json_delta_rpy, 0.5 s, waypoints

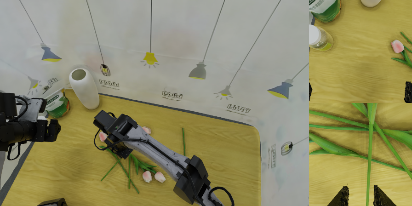R 243 125 109, -3 17 -98, -54 -83 -13, 28. L 257 358 270, 46 0 -89, 1 -100 1, 94. Camera 25 -14 895, 50 1 -87, 7 -100 2

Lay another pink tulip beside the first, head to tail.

{"right": {"position": {"x": 7.8, "y": -7.4, "z": -48.2}, "rotation": {"roll": -4.6, "pitch": 3.1, "yaw": 0.6}, "grip": 0.23}, "left": {"position": {"x": 0.3, "y": 0.0, "z": 0.1}}}
